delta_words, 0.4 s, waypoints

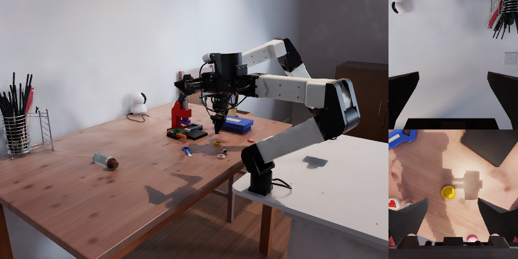R 100 434 1266, -10 99 1, 17 1 98, 80. L -23 210 1052, -77 12 63, -64 -6 -77, 88. Camera 502, 0 33 94, 100 -1 0

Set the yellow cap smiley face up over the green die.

R right 1 down 30 near 4 ccw 1 tipright 1 open 1 L right 0 tipaway 0
